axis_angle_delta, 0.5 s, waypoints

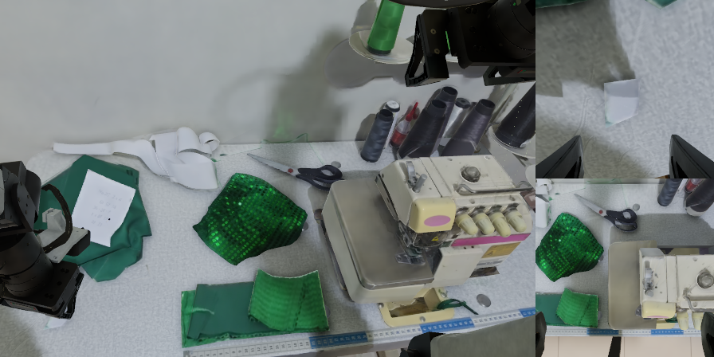R 273 -264 421, 49 1 -87, 0 -100 0, 98. L 223 248 54, 0 -1 -100, -34 -94 1, 55. Camera -81 28 656, 66 -18 -73, -15 -98 10

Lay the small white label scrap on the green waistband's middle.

right position: 0.1 0.0 0.2; rotation: -0.23 -0.97 0.00 0.5; gripper: 9.8
left position: 0.2 0.1 -4.2; rotation: 0.98 0.19 -0.03 0.3; gripper: 5.5
